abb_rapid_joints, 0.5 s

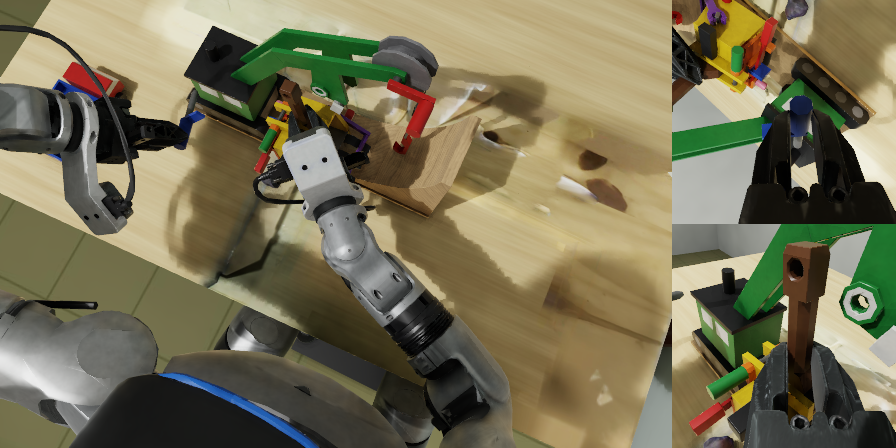R joints -39 -4 58 8 30 13 -22, 317 139 138, 71 69 -14, 70 -70 12, 15. L joints -63 110 -83 3 36 -54 4, 232 261 137, 45 -45 -77, -34 71 -62, 14. Camera 107 -5 712, 19 9 -98, 43 -90 0
T_ROB_R: MoveAbsJ [-38.9,-3.7,58.5,8.2,29.6,12.5,-21.9], vmax, fine, tool0;
T_ROB_R: g_MoveTo 15.1;
T_ROB_L: MoveAbsJ [-62.9,110.4,-83.0,3.4,36.3,-53.9,4.0], vmax, fine, tool0;
T_ROB_L: g_MoveTo 13.6;

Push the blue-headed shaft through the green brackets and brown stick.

T_ROB_R: g_MoveTo 0.0;
T_ROB_L: MoveAbsJ [-62.2,103.8,-83.2,10.2,43.2,-58.1,30.4], vmax, fine, tool0;
T_ROB_L: g_MoveTo 0.0;
